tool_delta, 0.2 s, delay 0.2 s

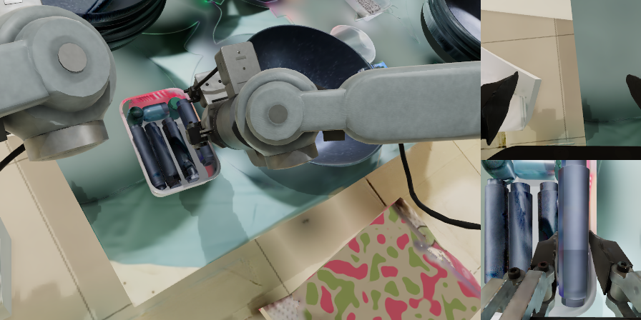R 121 634 391, -13 90 41, 90 -7 43, 26. L -117 550 319, -20 90 38, 89 0 46, 92. Camera 701, 26 84 47, 95 -30 0

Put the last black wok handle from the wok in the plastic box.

R487498521500499500488 L500500500500500500500
